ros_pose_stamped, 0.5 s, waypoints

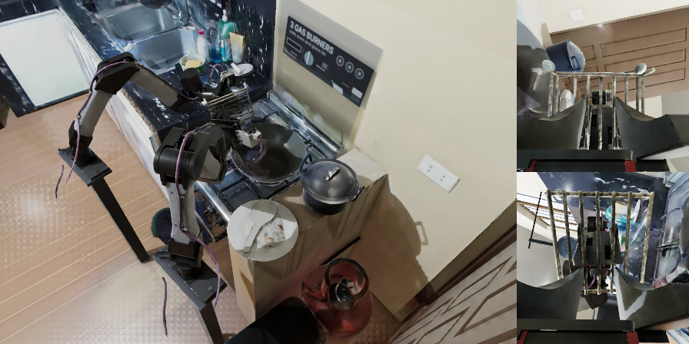R 398 -43 188, 87 48 9, 16 -9 -98, 45. L 458 -49 200, 42 -90 14, -18 7 98, 45. Camera -155 -727 926, 47 44 -77, 69 -73 0
right_pose: {position: {x: 0.3981, y: -0.0432, z: 0.1879}, orientation: {x: -0.604, y: 0.297, z: -0.425, w: 0.605}}
right_gripper: {position: 0.0450}
left_pose: {position: {x: 0.4581, y: -0.0489, z: 0.1998}, orientation: {x: 0.648, y: 0.100, z: 0.212, w: 0.724}}
left_gripper: {position: 0.0448}

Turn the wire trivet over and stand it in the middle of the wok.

right_pose: {position: {x: 0.3966, y: -0.0446, z: 0.1866}, orientation: {x: -0.608, y: 0.302, z: -0.420, w: 0.603}}
right_gripper: {position: 0.0000}
left_pose: {position: {x: 0.4566, y: -0.0502, z: 0.1965}, orientation: {x: 0.649, y: 0.102, z: 0.208, w: 0.725}}
left_gripper: {position: 0.0000}
